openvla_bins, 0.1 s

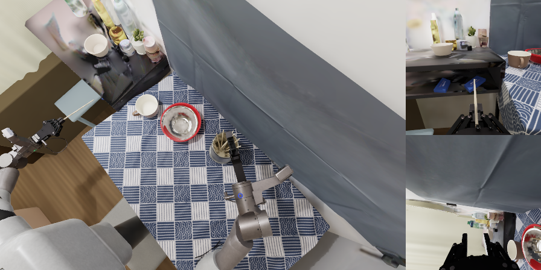R 80 5 615, -24 -95 22, 15 19 97, 29. L -648 -68 932, 71 -68 17, 70 69 -17, 4. Camera 997, 0 -23 -97

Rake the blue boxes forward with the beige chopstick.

128 128 128 128 128 128 105 142 131 113 127 130 137 0
